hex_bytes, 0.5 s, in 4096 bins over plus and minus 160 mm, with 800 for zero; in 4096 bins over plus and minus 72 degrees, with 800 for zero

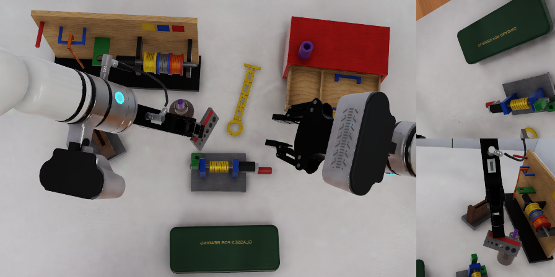R 94 750 213, -61 73 30, 27 -17 95, 28. L -19 779 224, 60 80 6, -77 56 32, 5. Camera 916, 0 96 26, 100 0 0

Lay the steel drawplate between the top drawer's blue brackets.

8047FD8038028063C793B7D36DA8D192B7EE8C9FFF
